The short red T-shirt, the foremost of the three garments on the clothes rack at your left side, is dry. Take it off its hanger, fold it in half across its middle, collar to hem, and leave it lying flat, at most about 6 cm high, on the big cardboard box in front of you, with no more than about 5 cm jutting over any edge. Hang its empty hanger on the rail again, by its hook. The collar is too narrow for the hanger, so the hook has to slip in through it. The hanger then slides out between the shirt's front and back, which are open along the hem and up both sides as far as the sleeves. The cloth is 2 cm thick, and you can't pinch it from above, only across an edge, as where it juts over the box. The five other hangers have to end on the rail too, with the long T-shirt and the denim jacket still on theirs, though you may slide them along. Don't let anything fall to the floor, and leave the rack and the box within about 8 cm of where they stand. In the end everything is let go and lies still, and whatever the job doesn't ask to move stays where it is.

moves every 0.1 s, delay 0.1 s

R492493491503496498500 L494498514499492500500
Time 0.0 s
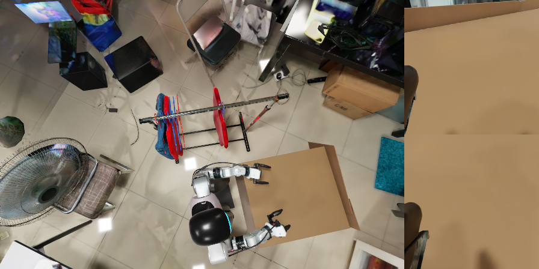C579 R612782188587528541541507409076e527771156 L589773244598509485484507401076e499777245

R485485483506491496500 L488495528499484500500
R480477477508488494500 L484492539499478499500
R481472477509487492500 L484489543500477498500
R480473476510487492500 L483490543499476499500
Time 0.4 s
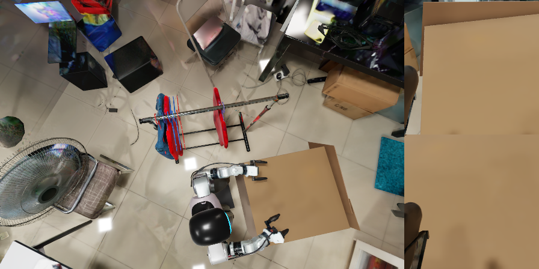C579 R607779182583523550550510414076e523770150 L585772253600509502502504400076e496777243

R480473474510487492500 L482490543499476499500
R479473473509488493500 L481491543499476499500
R479474472509488493500 L481492543500476499500
R479475472509488494500 L481493543500476500500
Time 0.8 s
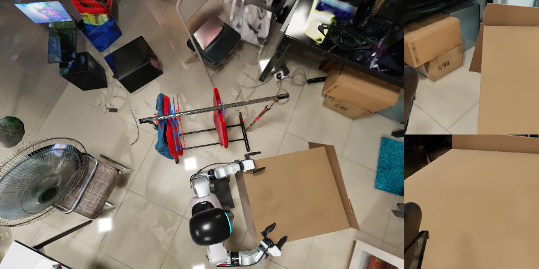C579 R599771174575511565564514424076e518768143 L579770267595508529529502404076e495778240

R480475471509488493500 L481493542499476500500
R479475470509488493500 L480492541499476500500
R479476469509489494500 L479492540499477500500
R479476468509489494500 L478493539500477500500
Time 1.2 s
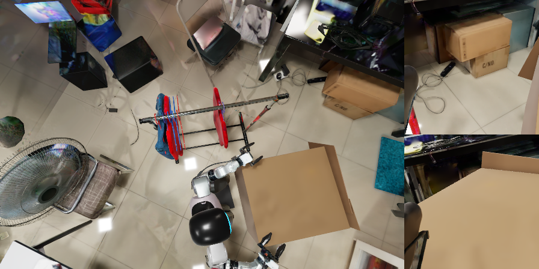C579 R592763166564498577576516437076e516765138 L573767280583509555555500416076e497778237

R478476468509489494500 L478494537500476500500
R478476468509489494500 L477495535500476500500
R478476468509489494500 L477496533500476501500
R478476468509489494500 L476497531500477501500
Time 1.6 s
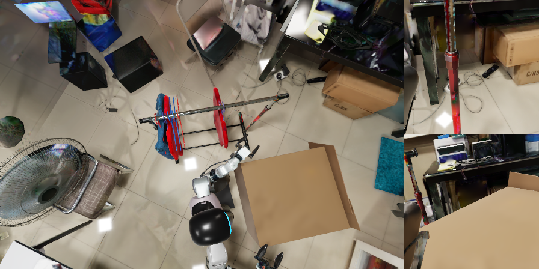C579 R585756158551486585586516452076e517761134 L566765292565508575576499435076e502778236

R477475468509489493500 L476497530500477501500
R485483477507494495500 L475497528500476501500
R493490486504498497500 L475497526500476501500
R498497494 L474498524500476501495
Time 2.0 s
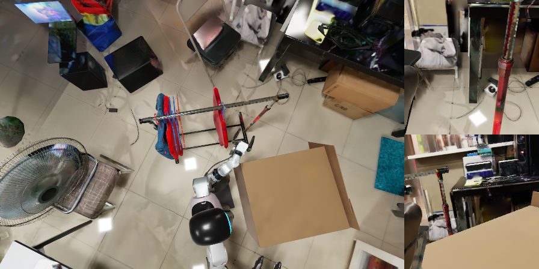C579 R579749150539476589592514463076e519757130 L558763303542509590591499458076e507777236

R499497495 L474498523501477501495
R499497495e496491492 L474497522501477501495
R499497495e496490492 L474495522502477501500
R500498496 L476495520501478501500
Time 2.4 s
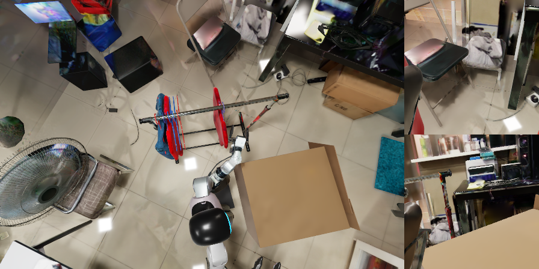C579 R578749149538475589592514464076e518756129 L549763310515509598599499485070e512775237

R501499498 L479495517502481501500
R501499498 L483496514501485501500
R500499498 L490496509502491501500
L493496507502493501500
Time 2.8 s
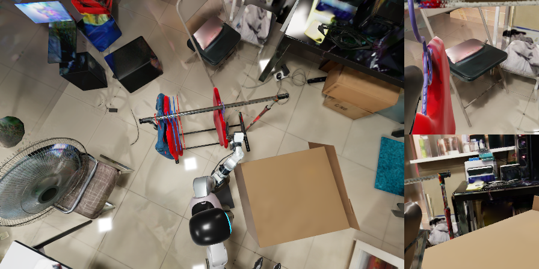C579 R578749149539474589592514464076e518755128 L542762316494509599600500506070e517774239

Re498493495 L494495506502493500500
Re498492495 L494494506502493500500
L494494506502493500500
L495494506502494500500
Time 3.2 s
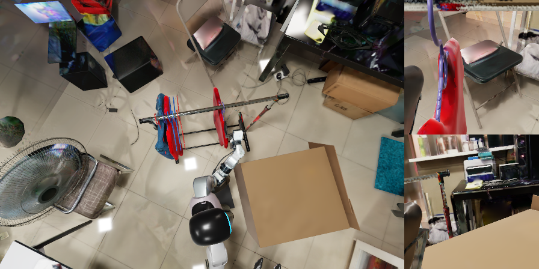C579 R578748149539475589592514464076e518753127 L539762318485509598599501515070e518773241

L495494506502494500500
L496494505502495500500
L498494503502497501500
L501494502
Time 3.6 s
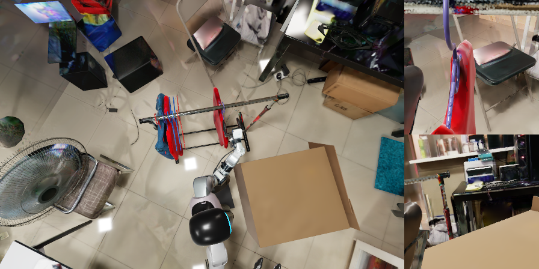C579 R578748149539474588592514464076e518753127 L537762320478509597598501522070e519772242

L502494501
L503494500
L503494500
L503494500
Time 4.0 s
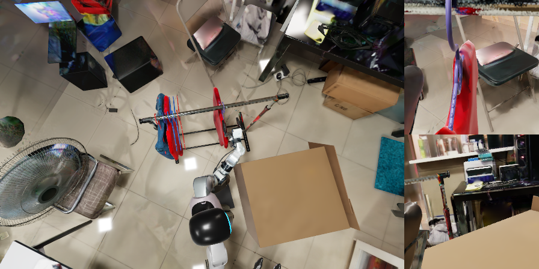C579 R578749149539474588592514464076e517753126 L536762320477509597597501523070e520772242

L503495500
L502497500
L501498500
hold
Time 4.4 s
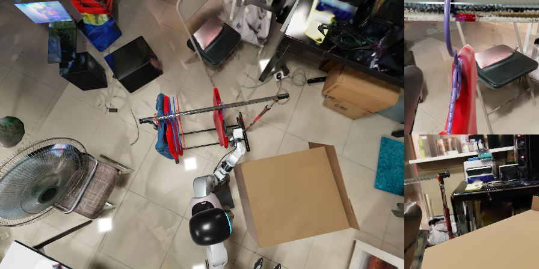C579 R578749149539474588592514464076e517753126 L537761320478508597597501522070e520772243

hold
hold
L493507508497501499486
L487515516493503498486
L481522521490504498481
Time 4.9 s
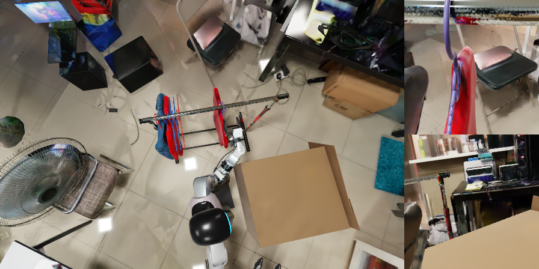C579 R578749149539474588592514464076e517753126 L536761322478508597598501522060e519772244

L479525522489504498488
L481523522491503498486
L484520521493502498492
L490516514495501499495
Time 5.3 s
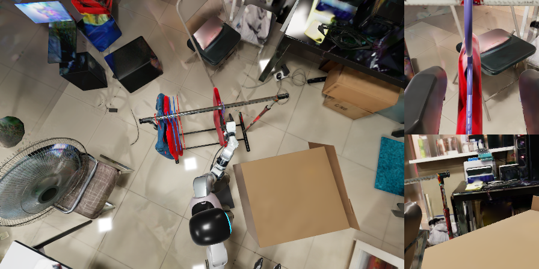C579 R578749149539474588592514464076e517753126 L530767329483518597598501517041e516772248

L492511513497500500494
L494508514498500500495
L493507515
L496506509
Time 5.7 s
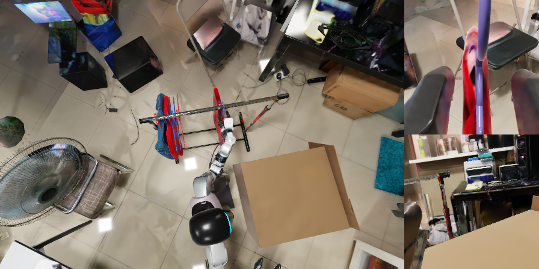C579 R578749149539474588592514464076e517753126 L528770334484520597599502516034e515771251

L496504507499500499494
L497503508499499499494
L496503509
L496504509
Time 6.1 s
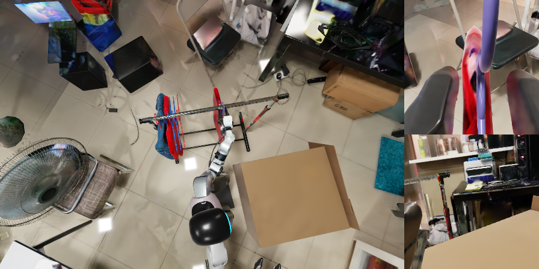C579 R578749149539474588592514464076e517753126 L527771337484521596599502516028e514770253

L495504509
L496502508
L497502505500500499472
L497502502500500499472
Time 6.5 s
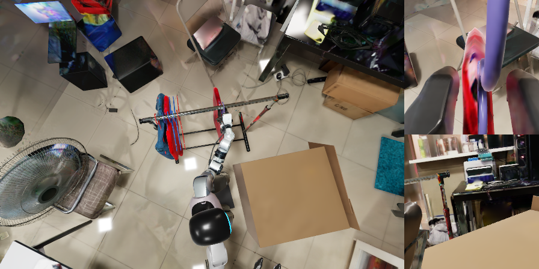C579 R578749149539474588592514464076e517753126 L527772339484521596599502516022e514769255

L497501501500500499485
L497501501
L497501501
L497501501
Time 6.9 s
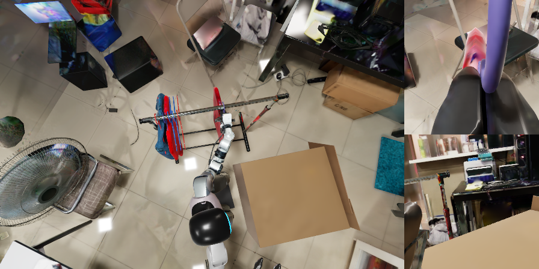C579 R578749149539474588592514464076e517753126 L527772340484521596599501516004e514769256

L497501500
L497501500
L498501500
hold
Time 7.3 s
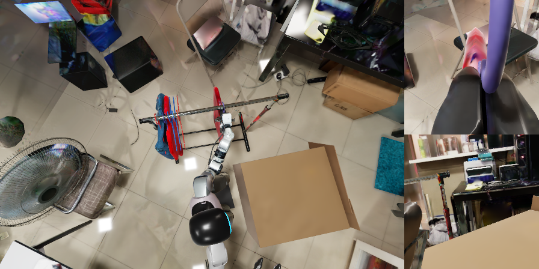C579 R578749149539474588592514464076e517753126 L526772340485521597599501516004e514769256

hold
hold
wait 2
L500493500
L500485500
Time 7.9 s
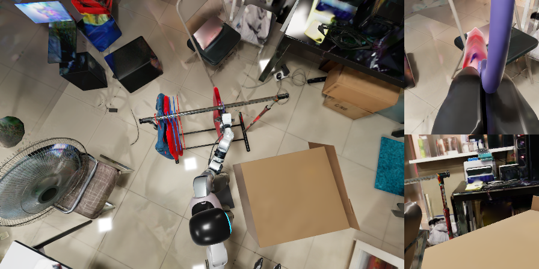C579 R578749149539474588592514464076e517753126 L526772340484521596599501516004e514769256

L501481495
L504476491
L507475481503500498497
L510478472503501499497
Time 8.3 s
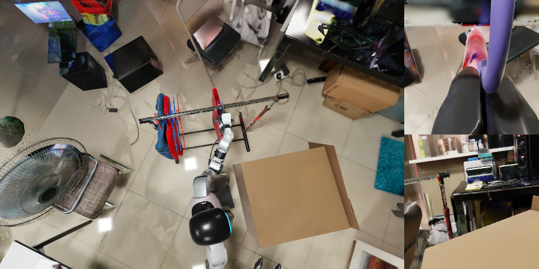C579 R578749149539474588592514464076e517753126 L525769338483524596599502517004e515769255

L512482467503504499497
L513483467503508499497
L516489471503514499497
L518491476503520499497
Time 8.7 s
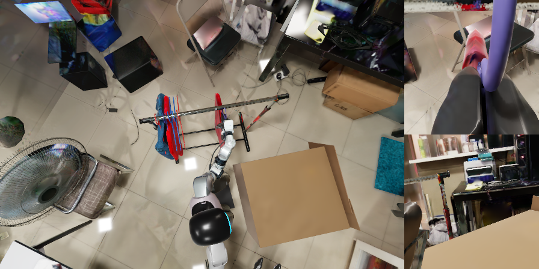C579 R578749149539474588592514464076e517753126 L528765327488524596599502512004e515772249

L521494479503524498497
L523496478502525497497
L524496477501525497497
L524496477501525497497
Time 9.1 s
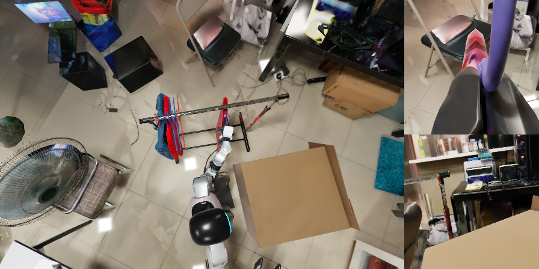C579 R578749149539474588592514464076e517753126 L532766320511523597599503488004e507775245

L524496476501526497497
L524495476502525496497
L525494474502525496497
L525493473502525496497
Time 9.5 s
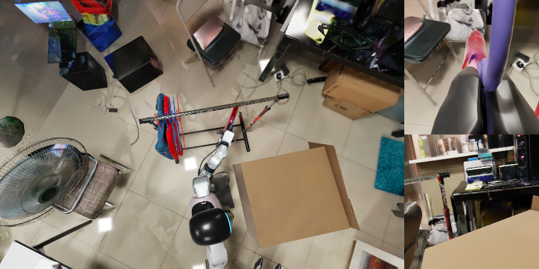C579 R578749149539474588592514464076e517753126 L539767312538524589592502460004e500777244

L525492472503525496497
L525492472503525496497
L525492471503525495497
L525492471502525495497
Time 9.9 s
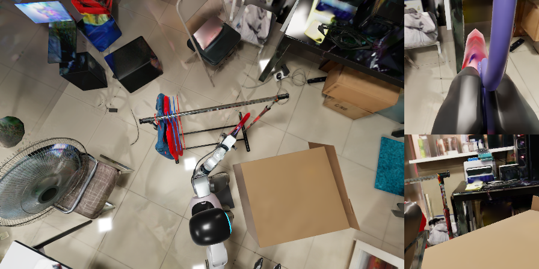C579 R578749149539474588592514464076e517753126 L546767303562523575577501436004e493777243

L527490471502524495497
L529488470503524495497
L532487471503523494497
L533487472502521494497
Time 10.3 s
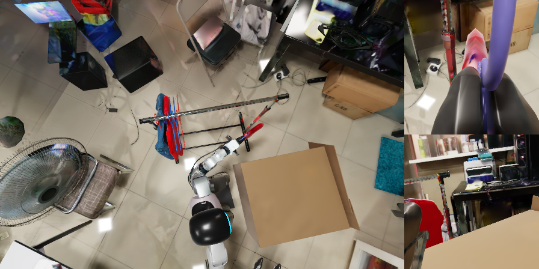C579 R578749149539474588592514464076e517753126 L555765293581520554556500417004e490776245

L527487479502516494497
L528483481502514493497
L531481482502513493497
L532479482502513493497e517495516
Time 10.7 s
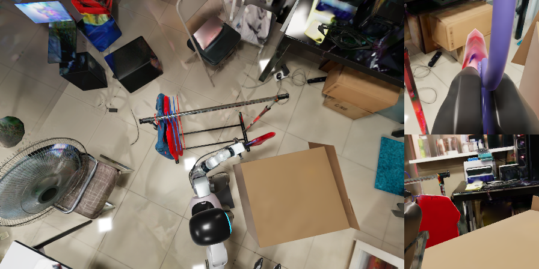C579 R578749149539474588592514464076e517753126 L565762286591515538539499408004e493775249

L535472483503512494497e525492520
L539465485502511494497
L542454489502508495497
L540452495502505497497
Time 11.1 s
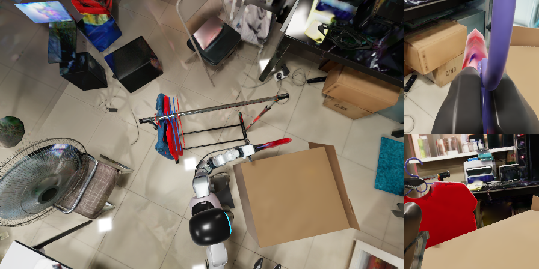C579 R578749149539474588592514464076e517753126 L578751281597508525525501403004e503771256

L538451498502503499497
L538451500501502499497
L538451500501502499497
L539450500502502499497
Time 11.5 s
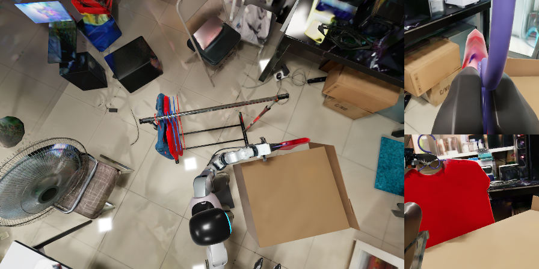C579 R578749149539474588592514464076e517753126 L592733280598504521520504402004e521760263

L538451499503502498497
L538452498503502498497
L534462487505505499497
L530470478507508500497
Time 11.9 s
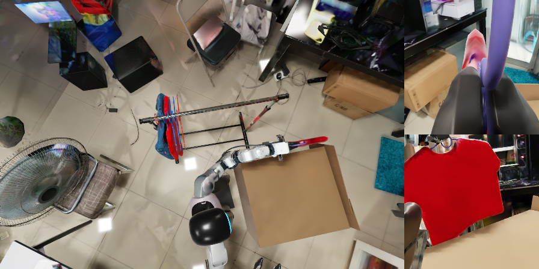C579 R578749149539474588592514464076e517753126 L605717279598504518518508402004e532745264

L518482480506507499497
L513488474506508499497
L511491466508510499497
L511490461509512498497
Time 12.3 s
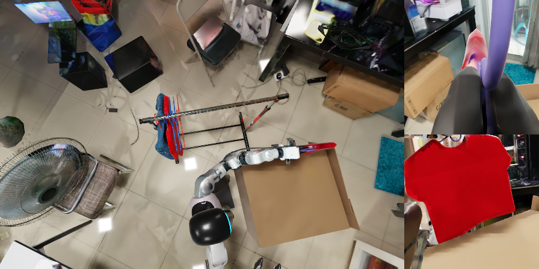C579 R578749149539474588592514464076e517753126 L612715272599508510509516402004e535738263

L507492459510512498497
L504494457510513498497
L502493459510512498497
L498498460511512497497
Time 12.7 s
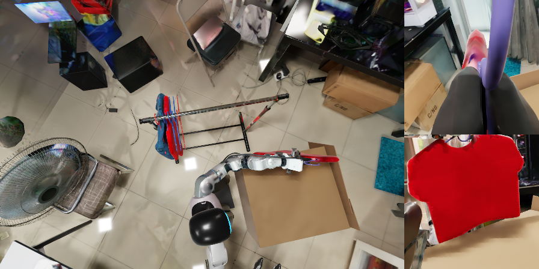C579 R578749149539474588592514464076e517753126 L615717259599511498495527404004e537739261

L494502460512512497497
L493501462511511496497
L489501464511510496497
L486503466511509495497
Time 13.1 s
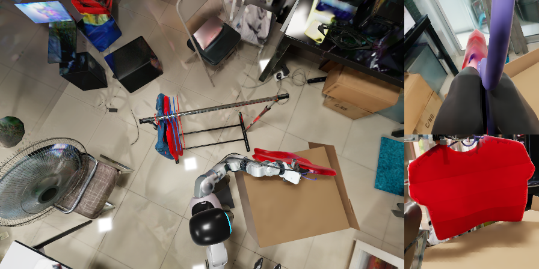C579 R578749149539474588592514464076e517753126 L613723247598514487482540410004e536742261

L485504466511509495497
L484504467512509495497
L484504468512509494497
L484505470512508494497
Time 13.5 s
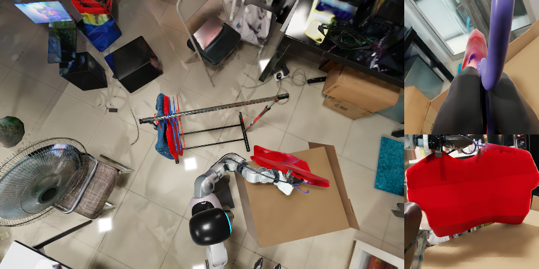C579 R578749149539474588592514464076e517753126 L608730236596517478472552419004e534746261

L484506470511508493497
L483507471511508492497
L484507473510507492497
L484507474511507491497
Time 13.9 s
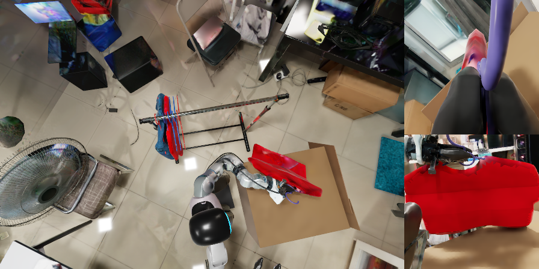C579 R578749149539474588592514464076e517753126 L602738225594519471465563431004e531749262

L483508474511507490497
L484508476510506490497
L483509476509506489497
L483510477509506487497
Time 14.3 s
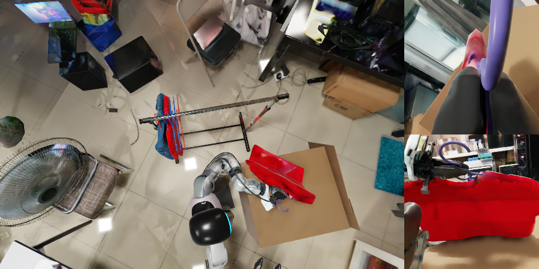C579 R578749149539474588592514464076e517753126 L595746217592520466463574444004e529753262

L483511478509506488497
L483511478509506487497
L483512477509506487497
L484513478508506488497
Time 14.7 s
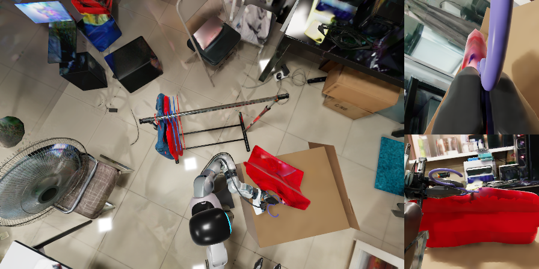C579 R578749149539474588592514464076e517753126 L589755210591517462466583456004e526756262

L485515478508505488497
L485517478508505488497
L487516481508505488497
L488518482508505488497
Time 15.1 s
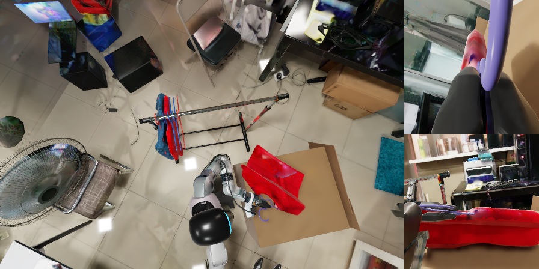C579 R578749149539474588592514464076e517753126 L582765204590514458471590469004e524759261

L488520482508504488497
L490520482507504488497
L491521484507503488497
L492523484507503488497
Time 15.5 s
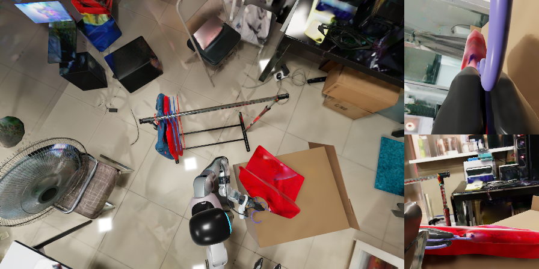C579 R578749149539474588592514464076e517753126 L577776199589511455478596480004e522763258

L492522484507503489497
L492523485507503489497
L492525486507503489497
L493524487507503490497
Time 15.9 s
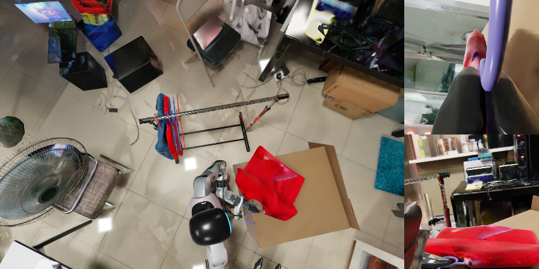C579 R578749149539474588592514464076e517753126 L573787194588507453487599490004e520767254

L497521490506503492497
L499516492504502493497
L500513493502501494497
L501509493501501495497
